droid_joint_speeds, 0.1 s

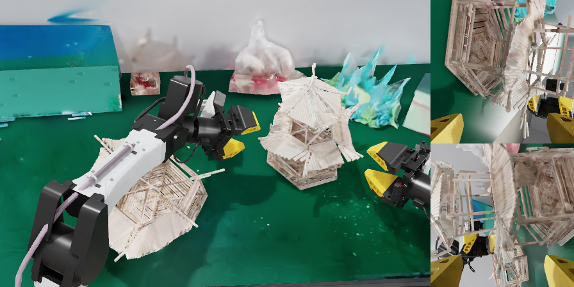R joints -18 106 51 28 -60 65, 444 -299 139, 69 69 -22, -16 -16 -98, 65. L joints -24 137 115 -20 44 -59, 511 -41 142, 22 -85 -48, 11 -47 88, 65. Camera 0 -5 858, 57 4 -82, 2 -100 -3

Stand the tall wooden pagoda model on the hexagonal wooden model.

[0.18, 0.15, 0.08, 0.16, 0.15, 0.14, 0.32, -0.07, 0.18, -0.04, 0.50, 0.08, -0.22, 0.32]
